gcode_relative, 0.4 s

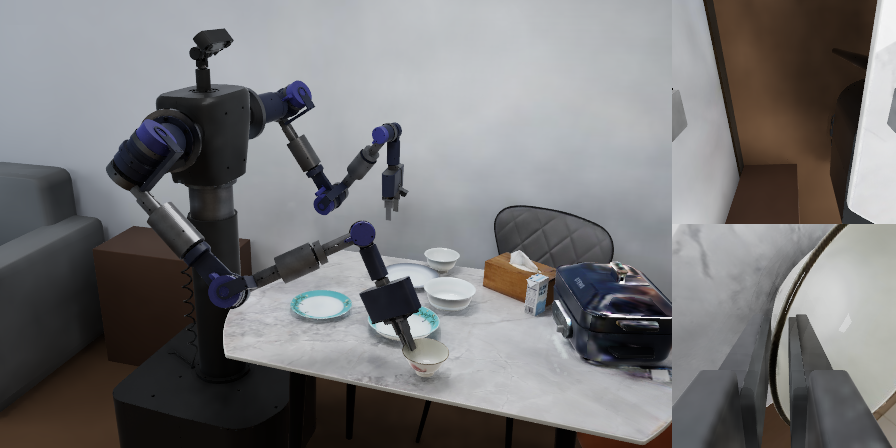R 675 -294 68, 48 -17 -86, 81 -29 51, 7. L 414 485 142, 0 3 -100, 0 -100 -3, 90. Camera 983 -1675 907, -32 88 -34, 94 34 0

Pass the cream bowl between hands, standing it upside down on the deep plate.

T1 G91 G1 X-0.2 Y-0.1 Z42.5 A0.1 B-0.2 C0.0 S0.0
